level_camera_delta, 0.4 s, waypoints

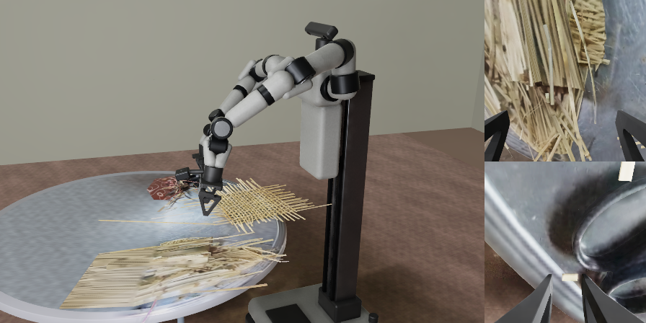R -152 833 2118, 0 100 1, -90 1 -44, 23. L -109 686 1485, -20 98 -2, -6 1 100, 89. Camera 847, 0 34 94, 100 0 0

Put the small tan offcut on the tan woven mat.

R499506498499499501501 L500500500500500500501
